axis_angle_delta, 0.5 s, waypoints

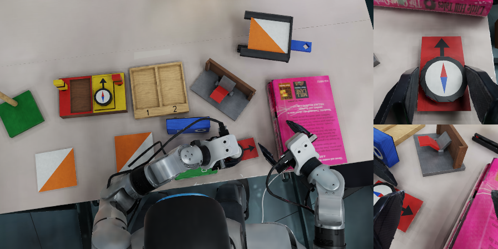R 227 -229 84, 78 46 -42, 53 -84 7, 83. L 205 -139 35, 12 -80 -58, -99 -16 1, 46. Camera 81 0 921, 22 -2 -97, -10 -100 0

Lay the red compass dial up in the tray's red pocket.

right position: 0.3 -2.3 0.5; rotation: 0.52 -0.82 -0.23 1.1
left position: 0.1 5.2 4.0; rotation: -0.07 -0.06 1.00 10.9; gripper: 3.2
